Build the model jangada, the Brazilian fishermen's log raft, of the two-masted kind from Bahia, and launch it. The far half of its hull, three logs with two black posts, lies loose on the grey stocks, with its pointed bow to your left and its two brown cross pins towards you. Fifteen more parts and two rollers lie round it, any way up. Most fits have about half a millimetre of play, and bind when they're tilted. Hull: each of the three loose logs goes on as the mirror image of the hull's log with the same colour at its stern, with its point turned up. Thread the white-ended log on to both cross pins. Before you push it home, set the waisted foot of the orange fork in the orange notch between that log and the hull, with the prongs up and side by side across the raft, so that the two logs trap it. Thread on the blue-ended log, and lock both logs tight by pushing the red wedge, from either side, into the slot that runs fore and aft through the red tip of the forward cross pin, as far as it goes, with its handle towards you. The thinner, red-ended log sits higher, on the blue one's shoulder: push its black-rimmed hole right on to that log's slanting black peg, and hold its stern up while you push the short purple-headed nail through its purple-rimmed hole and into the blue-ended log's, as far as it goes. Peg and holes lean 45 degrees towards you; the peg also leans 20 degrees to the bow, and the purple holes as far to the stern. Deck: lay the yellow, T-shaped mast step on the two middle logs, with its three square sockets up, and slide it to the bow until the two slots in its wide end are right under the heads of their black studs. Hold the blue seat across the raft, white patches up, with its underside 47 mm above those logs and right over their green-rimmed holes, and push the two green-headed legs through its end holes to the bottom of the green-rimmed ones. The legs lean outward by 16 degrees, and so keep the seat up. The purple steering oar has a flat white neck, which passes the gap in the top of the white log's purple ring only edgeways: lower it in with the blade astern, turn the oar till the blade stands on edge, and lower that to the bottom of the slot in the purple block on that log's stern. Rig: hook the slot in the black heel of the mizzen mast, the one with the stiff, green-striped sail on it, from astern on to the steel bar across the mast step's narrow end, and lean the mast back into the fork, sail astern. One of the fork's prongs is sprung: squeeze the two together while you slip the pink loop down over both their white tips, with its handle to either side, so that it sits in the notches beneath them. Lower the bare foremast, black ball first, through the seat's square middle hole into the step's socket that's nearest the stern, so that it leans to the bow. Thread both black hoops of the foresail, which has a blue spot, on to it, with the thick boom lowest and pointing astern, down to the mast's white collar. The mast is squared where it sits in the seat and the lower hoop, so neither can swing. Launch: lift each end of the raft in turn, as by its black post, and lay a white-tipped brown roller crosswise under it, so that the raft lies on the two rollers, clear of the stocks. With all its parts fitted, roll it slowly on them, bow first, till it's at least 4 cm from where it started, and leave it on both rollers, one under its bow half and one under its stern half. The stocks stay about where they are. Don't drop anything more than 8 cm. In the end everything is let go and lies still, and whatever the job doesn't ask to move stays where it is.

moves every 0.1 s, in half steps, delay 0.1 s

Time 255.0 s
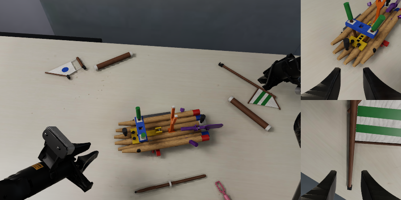C557 R601669386478590538432514428029 L460646308558555561572501431026

hold
R495500507502498502500
R489500515506498501500
R488518517
R485532516502498504500
